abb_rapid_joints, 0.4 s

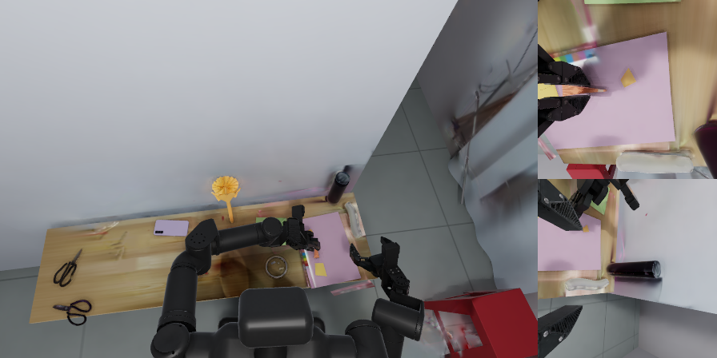R joints 25 -11 -32 -156 -3 72 42, 373 -332 218, 79 22 -57, 26 -97 -1, 108. L joints 115 171 85 -75 150 16 48, 381 -168 32, 0 -43 -90, 6 -90 43, 17. Camera 52 -4 1353, 44 3 -90, 4 -100 -1
T_ROB_R: MoveAbsJ [24.9,-10.9,-32.4,-156.0,-3.4,72.2,42.4], vmax, fine, tool0;
T_ROB_R: g_MoveTo 108.0;
T_ROB_L: MoveAbsJ [115.4,171.1,84.7,-75.3,149.8,16.3,48.5], vmax, fine, tool0;
T_ROB_L: g_MoveTo 17.2;

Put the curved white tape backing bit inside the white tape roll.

T_ROB_L: MoveAbsJ [113.9,161.6,86.4,-89.3,151.6,13.0,54.9], vmax, fine, tool0;
T_ROB_L: g_MoveTo 21.3;
